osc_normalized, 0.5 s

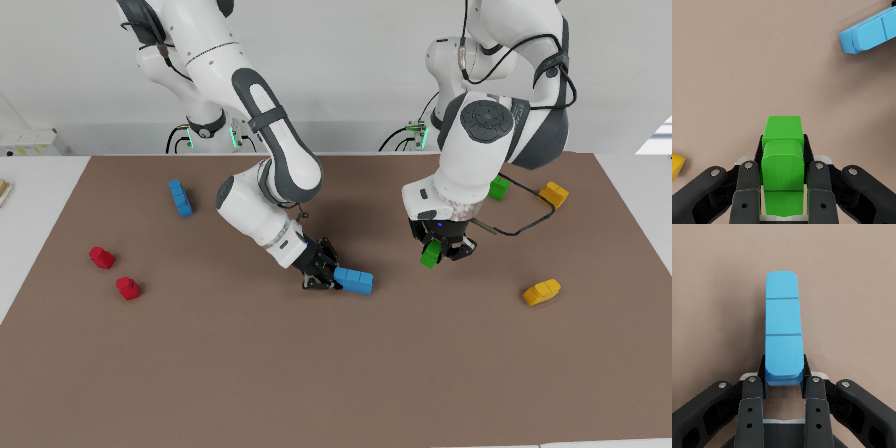R 596 6 18, 19 66 -72, 96 -28 0, 31. L 605 203 148, 0 3 -100, -65 -76 -3, 31. Camera 989 -29 791, -59 4 -81, 3 100 2

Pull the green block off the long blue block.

[0.003, 0.000, 0.006, 0.008, -0.002, -0.001, 1.00, -0.007, 0.179, -0.190, -0.009, 0.000, 0.548, 1.00]
